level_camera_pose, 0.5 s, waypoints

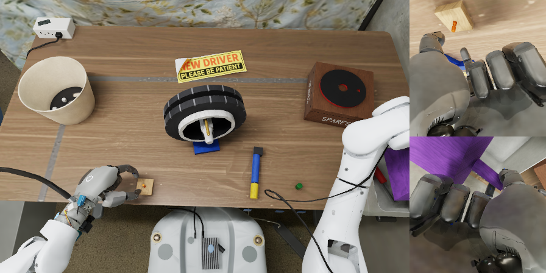R 542 652 308, 6 100 8, -100 6 0, 15, tips -32 -160 231, -31 -184 232, -9 -152 134, 12 -153 130, 32 -156 123. L -203 759 189, 46 88 11, -24 0 97, 33, tips -55 147 228, -54 192 229, -23 155 128, -2 156 126, 18 165 120. Camera 823, 0 91 41, 100 0 0
R636663327506600508400506500015t500500500i500500500m500500500r500500500l500500500 L449690297546588511476500597033t500500500i500500500m500500500r500500500l500500500

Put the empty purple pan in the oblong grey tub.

R637669328502600501400502504000 L449690297546588511475500597036
